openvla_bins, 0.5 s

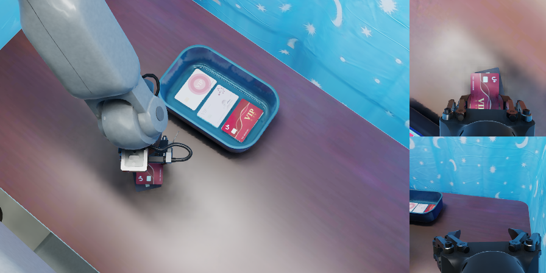R 178 253 826, 33 -52 79, 91 39 -13, 89. L -112 52 1084, 1 31 95, -100 0 1, 53. Camera 1092, 0 -31 -95

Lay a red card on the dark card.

128 128 128 128 128 128 255 127 134 141 129 133 142 143
